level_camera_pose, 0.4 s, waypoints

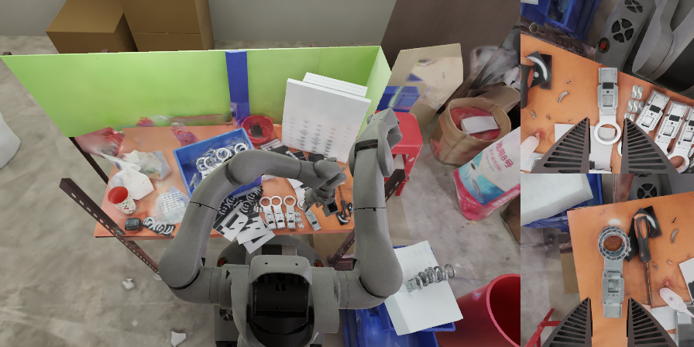R 449 1156 702, 0 100 0, -100 0 9, 53. L 214 1178 591, -6 99 12, -92 -1 -39, 49. Camera 1246, 0 84 54, 100 0 0
R612789426500600500400500509053 L554795398494599512408499461049

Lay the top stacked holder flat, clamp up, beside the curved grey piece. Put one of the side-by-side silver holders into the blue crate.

R611793423497600501401497510054 L556801392495599513408500460050
